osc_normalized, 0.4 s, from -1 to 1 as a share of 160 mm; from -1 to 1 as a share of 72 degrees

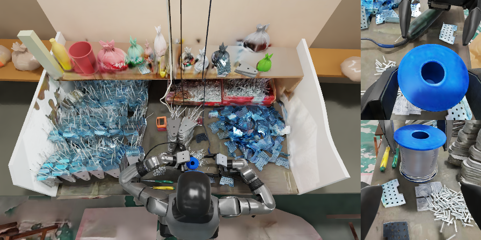R 202 -64 117, 3 95 -31, 100 -4 -1, 81. L 203 0 132, 7 -85 -53, -99 -11 3, 61. Camera -107 45 1157, 47 2 -88, 4 -100 0

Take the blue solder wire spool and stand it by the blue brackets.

[0.000, 0.000, 0.000, 0.000, 0.000, 0.000, -0.99, 0.002, -0.008, 0.006, 0.003, -0.002, -0.003, 0.51]
